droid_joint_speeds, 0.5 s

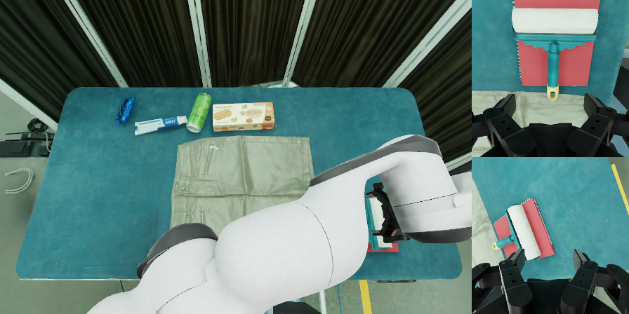R joints -44 12 -16 -121 28 110 -98, 318 -626 173, 19 46 -87, -33 -80 -50, 62. L joints -39 48 -35 -68 32 101 -33, 368 -368 176, 3 15 -99, -100 -6 -4, 85. Camera 250 -5 867, 36 1 -93, 4 -100 0

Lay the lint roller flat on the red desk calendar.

[0.00, 0.00, 0.00, 0.00, 0.00, 0.00, 0.00, 0.27, -0.02, -0.01, 0.03, 0.00, -0.02, 0.01, 0.01, 0.00]
